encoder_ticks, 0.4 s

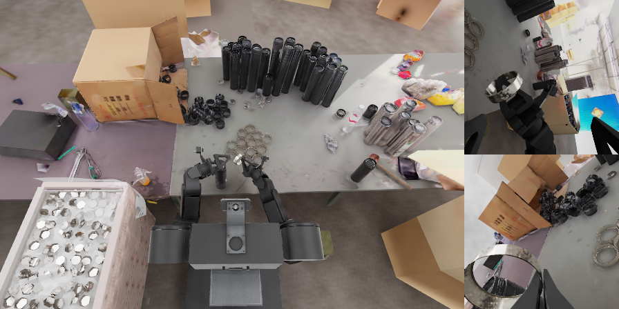R joints -6 7 18 -101 -56 -3 24, 470 -53 232, 82 56 -8, 34 -60 -73, 3. L joints 13 -1 -6 122 68 31 -67, 408 41 339, 52 -83 -18, -21 -33 92, 99. Camera -153 15 1311, 52 -1 -85, -1 -100 0
1979,2133,2248,902,1406,2013,2320,3,2191,2038,1978,3432,2825,2406,1286,99

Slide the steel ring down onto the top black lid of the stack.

1950,2188,2264,972,1436,2326,2127,0,2220,2075,1923,3344,2810,2378,1351,99
